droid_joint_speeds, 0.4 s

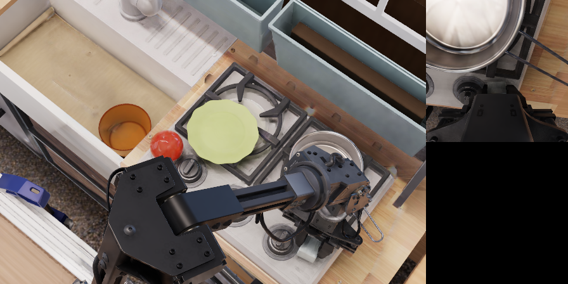R joints -22 17 21 -6 59 -30, 263 -124 31, -19 -2 -98, 16 -99 -1, 24. Camera 10 -164 848, 31 25 -92, 63 -78 0

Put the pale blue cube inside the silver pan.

[0.07, -0.16, -0.23, -0.01, 0.44, 0.09, 0.67]
